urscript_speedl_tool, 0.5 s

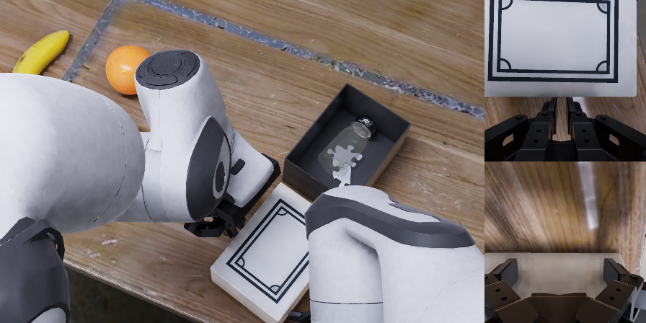R 101 1006 265, -38 87 30, -62 0 -79, 85. L -13 986 355, 20 96 -18, -61 -2 -79, 10. Camera 1046, 0 91 42, 100 0 0

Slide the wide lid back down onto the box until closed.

speedl(in_tool([-0.078, -0.074, -0.129, 0.03, -0.04, -0.03]), a=5) # right
rq_move(0) # right
speedl(in_tool([0.039, -0.077, -0.147, 0.04, -0.05, -0.01]), a=5) # left
rq_move(224) # left
